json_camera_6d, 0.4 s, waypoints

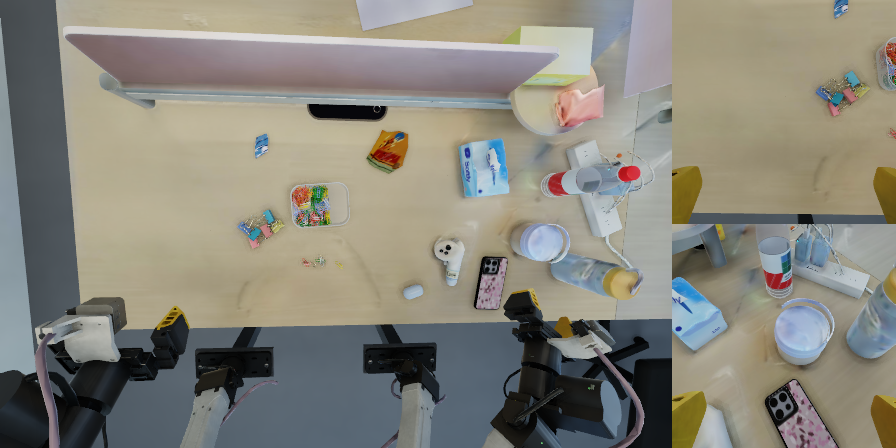R 431 172 577, 49 -69 53, 78 62 9, 94. L -306 142 442, -6 -57 82, 100 0 7, 94. Camera 762, 6 10 -99
{"right": {"position": [0.431, 0.172, 0.577], "rotation": [0.390, -0.371, -0.843, 0.781, 0.618, 0.090], "gripper": 0.094}, "left": {"position": [-0.306, 0.142, 0.442], "rotation": [0.045, -0.822, -0.568, 0.997, 0.004, 0.073], "gripper": 0.094}}

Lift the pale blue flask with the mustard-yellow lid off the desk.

{"right": {"position": [0.559, 0.196, 0.656], "rotation": [0.332, -0.063, -0.941, 0.483, 0.868, 0.112], "gripper": 0.094}, "left": {"position": [-0.306, 0.142, 0.442], "rotation": [0.045, -0.822, -0.568, 0.997, 0.004, 0.073], "gripper": 0.094}}
